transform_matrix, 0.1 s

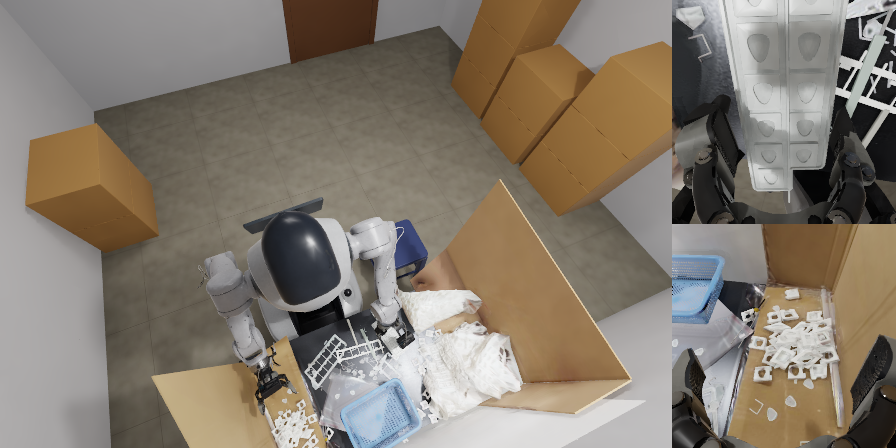R 347 -233 183, 94 17 -30, 18 -98 -2, 121. L 249 251 66, 24 6 -97, 23 -97 0, 77. Camera 377 -35 1479, -43 17 -89, 37 93 0
right matrix: 0.297 0.175 0.939 0.347 0.037 -0.984 0.172 -0.233 0.954 -0.017 -0.298 0.183; gripper: 0.121
left matrix: 0.944 0.228 0.239 0.249 0.221 -0.974 0.056 0.251 0.245 0.000 -0.969 0.066; gripper: 0.077

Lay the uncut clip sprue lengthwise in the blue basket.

left matrix: 0.962 0.070 0.264 0.278 0.066 -0.998 0.023 0.240 0.265 -0.005 -0.964 0.088; gripper: 0.036
